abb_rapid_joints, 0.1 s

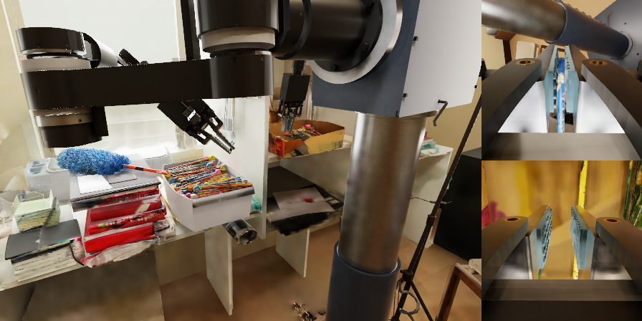R joints 7 69 -77 86 88 64, 470 -153 286, 20 0 -98, -13 -99 -2, 17. L joints 6 42 -73 47 -106 2, 288 232 315, -59 -49 -64, 25 64 -72, 5. Camera -302 599 517, 78 -54 -33, -57 -82 0
T_ROB_R: MoveAbsJ [6.9,68.7,-77.5,86.3,88.0,64.1], vmax, fine, tool0;
T_ROB_R: g_MoveTo 16.6;
T_ROB_L: MoveAbsJ [5.8,41.5,-72.8,46.5,-106.2,1.7], vmax, fine, tool0;
T_ROB_L: g_MoveTo 5.3;

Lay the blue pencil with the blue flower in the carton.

T_ROB_R: MoveAbsJ [10.2,70.7,-84.8,84.8,86.2,73.9], vmax, fine, tool0;
T_ROB_R: g_MoveTo 19.1;
T_ROB_L: g_MoveTo 0.0;
